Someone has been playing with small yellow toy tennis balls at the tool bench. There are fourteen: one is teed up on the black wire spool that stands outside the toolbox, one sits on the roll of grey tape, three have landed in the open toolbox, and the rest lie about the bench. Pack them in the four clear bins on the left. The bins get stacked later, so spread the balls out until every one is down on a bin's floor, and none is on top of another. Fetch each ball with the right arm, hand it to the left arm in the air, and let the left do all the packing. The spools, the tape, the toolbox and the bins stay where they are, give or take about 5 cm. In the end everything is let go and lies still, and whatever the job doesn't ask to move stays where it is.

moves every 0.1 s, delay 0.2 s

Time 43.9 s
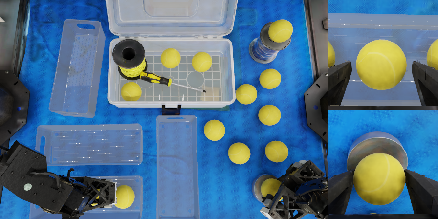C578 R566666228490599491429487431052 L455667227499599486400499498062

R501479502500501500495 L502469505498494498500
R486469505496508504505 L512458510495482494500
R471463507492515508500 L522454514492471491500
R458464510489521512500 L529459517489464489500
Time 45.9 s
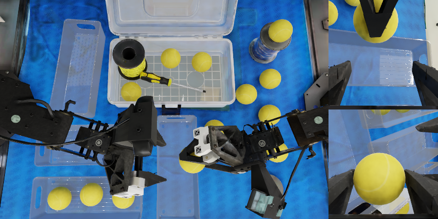C578 R511633247428566479431431521052 L507632246572566479501468405062

R493490498498501503500 L516496503
R493490498498501503500 L509493503
R494490498 L507494503
R495491499 L506493503
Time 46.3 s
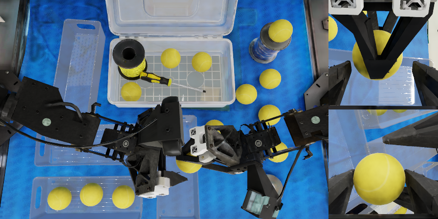C578 R510633246427565479431431522052 L511632246572566480502468405062

R497494500 L506494503
R499497500 L505494503
L503497502
R499498500
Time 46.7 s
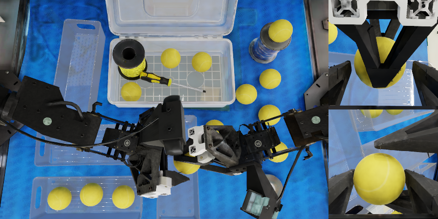C578 R509631246426564479433430522052 L512631246573565480502468405062

hold
hold
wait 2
L500499500500500500485
L500499500500500500485
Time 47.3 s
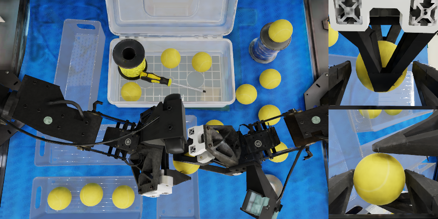C578 R509631246426564479433429523052 L513631247573565480502468405059

L500499500500500500492
L500499500500500500494
L500499500500500500494
L500501500500500500494
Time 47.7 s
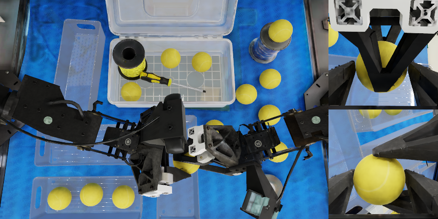C578 R509631246426564479433429523052 L513631247573565480502468405053

L500500500500500500505
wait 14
R501500501501500500514
R501500501501500500510 L500501500
R506495501500500500507 L486503496503504500500
R511491503 L472508493506508500500
R520494508502499498500 L459511494516517499500
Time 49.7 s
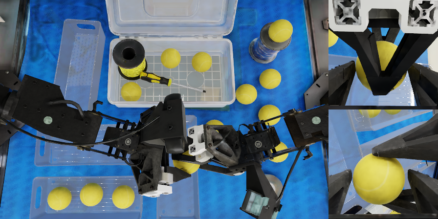C578 R509630246426564480433429523061 L512631247573565480501469405053

R527502512505498495500 L452513495524524499500
R532514518509496491500 L454513499528528499500
R535523522511496489500 L456514502529528500500
R535530525513495486500 L459516505529528500500
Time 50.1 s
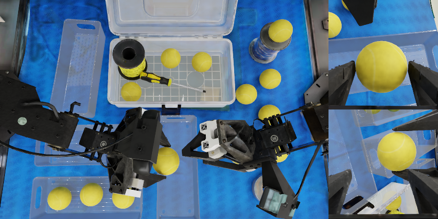C578 R518629250429568481429431516061 L497634247569569479471500404053

R534532524514494485500 L460516505529529501500
R533535524513493484500 L462517507528529501500
R532535523512492484500 L462518507527529502500
R529534521510494485500 L462520509527530502500
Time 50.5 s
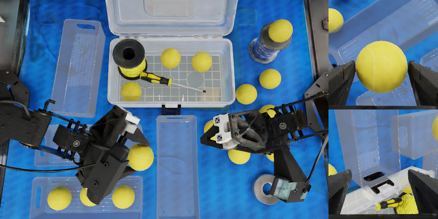C578 R527637257441579487420440502061 L486637249564575482443530423053

R527534519509495486500 L462522509527530503500
R524533516507496488500 L463526511524529503500
R521532515506496489500 L464530511522527504500
R515530511505498491500 L474535508518522504500
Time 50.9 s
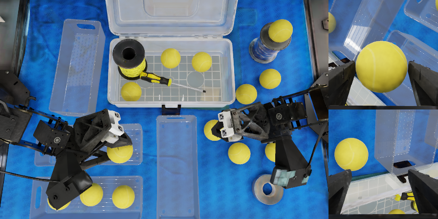C578 R535646263453588492413452491061 L475642253558580485421550465053

R511528508503498492500 L485537506514517504500
R509521505502498495500 L491528502508510504500
R507514504502500496500 L493519501504504504500
R507510502501500496500 L493512500501501503500
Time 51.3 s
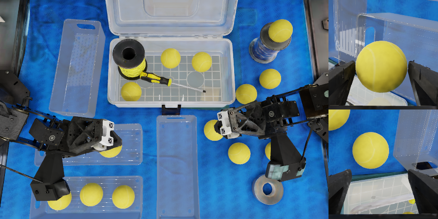C578 R537652266458591494410457487061 L470651255554583487416554493053

R507509501501499497500 L493511500501500503500
R507508501501499497500 L493511501500499503500
R507508502501499497500 L493510500500499504500
R506507501 L494508499
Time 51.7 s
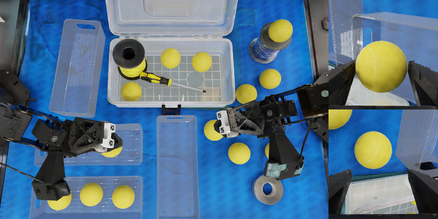C578 R537653266459591494410458488061 L470652256554584488416553495053

R503504500 L496505499
R502503500 L498502499
L498501500
L499501500
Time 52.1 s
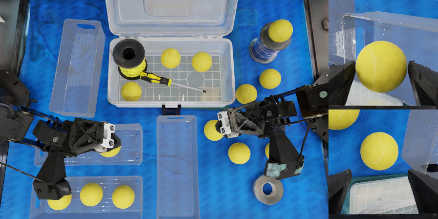C578 R538655266460592494409460487061 L469653256552585488414551494053

hold
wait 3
R491511500 L510509498
R482523499 L519520496
R480529499 L524525495
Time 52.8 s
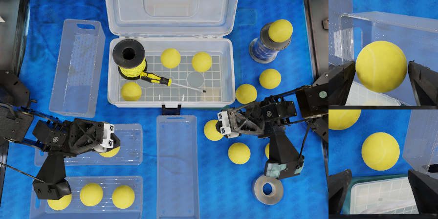C578 R538657266461592495409461486061 L469655256550586488414550495053

R480528500 L524524496
R486522500 L517520499
R491515501 L511515502
R495506501 L507506502
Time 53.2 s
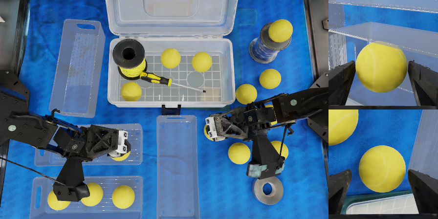C578 R534669266462592494409462485061 L475666253550586488413550495053

R497501501 L506500502
L504498503
L504497503
R499499502 L504497503
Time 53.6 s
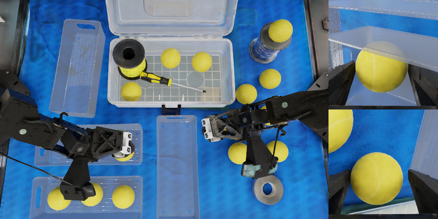C578 R533670266461592494409461486061 L475668253550586488414550496053

R499499502 L504497503
R499498501 L503497502
L502498501
L501498500
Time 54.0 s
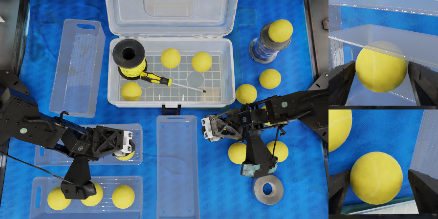C578 R533670266461592494409460486061 L476668254551585488414550495053

L501498499
L501498499
hold
hold
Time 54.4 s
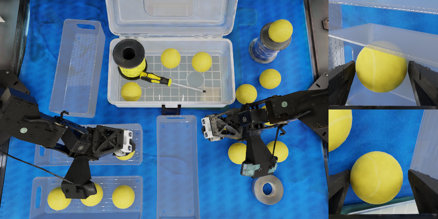C578 R533670266461592494409461486061 L476667254551585488414550495053

hold
hold
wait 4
R499500500500500500486 L501499500500500500514
R500500500500500500486 L499500501500500501510
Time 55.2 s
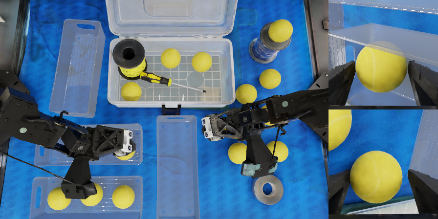C578 R533669266461592494409460486061 L476667254551585488414551495053

R500499500500500500491 L500500500500500500507
R500499500500500500494 L500499501
R504488500500500500494 L493488502498497500500
R509478501500500500494 L486476504496495500500
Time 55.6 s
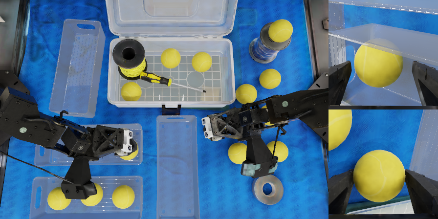C578 R533669266461592494409460486053 L476666254551585488414551494062

R512460502499502502504 L481470506489484499500
R513448502499503504500 L479472507482474499500
R492446499497504508500 L482476507477470500500
R470450496496505510500 L485478507476471500500
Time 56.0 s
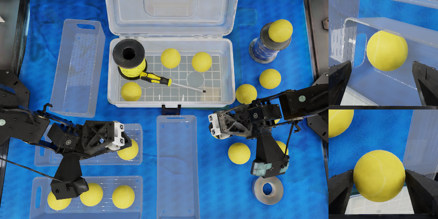C578 R536657267458591495410458488052 L472655255556582487419551471062

R448459494494507514500 L487481508475470500500
R436466494493509516500 L489481508474470500500
R430476493492509517500 L491482508474471500500
R428480492492508517500 L491483509474471501500
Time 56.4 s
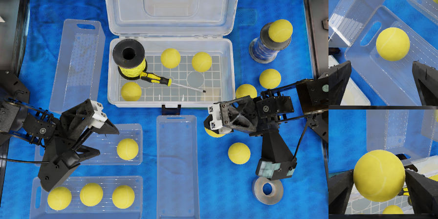C578 R520641265443582493418443500052 L469644257565574483443533425062

R427484492492507516500 L493481509473472501500
R427485493492506516500 L494481509473473501500
R433485494493505513500 L497478511473473501500
R439485496494505511500 L500476511474474501500
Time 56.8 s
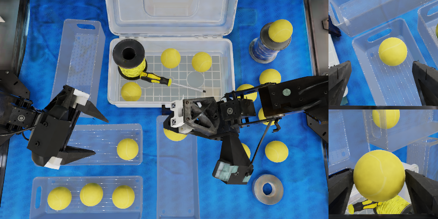C578 R497637263429570491429430510052 L467635260572567482475501403062

R451482497496504507500 L520485508483482501500
R460480499498503504500 L539493503492490500500
R475483500499501503500 L545502500497495501500
R487488500 L542506499
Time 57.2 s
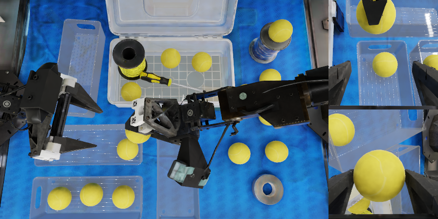C578 R483634262425566492434427516052 L472629262575564484495482402062

R493491500 L526505499
R494493499 L513503499
R494493499 L505503499
R495493499 L503503500
